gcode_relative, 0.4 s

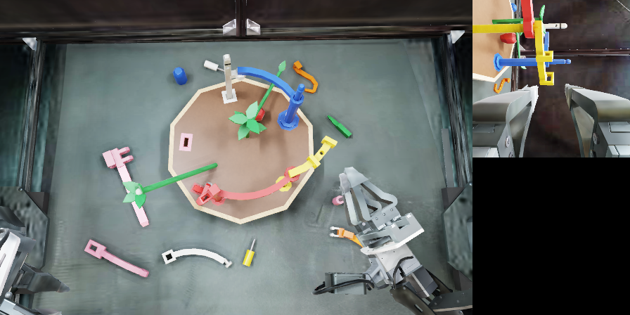R 88 -155 181, 85 51 -7, 7 1 100, 28. L -76 248 212, -20 -46 -87, 93 -37 -1, 24. Camera 2 5 718, 22 1 -98, -1 -100 -1

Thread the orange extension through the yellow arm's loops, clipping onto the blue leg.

T1 G91 G1 X-13.4 Y-10.2 Z-6.6 A-0.3 B15.2 C-4.6 S29.7
T2 G91 G1 X0.0 Y0.0 Z0.0 A0.0 B0.0 C0.0 S24.4
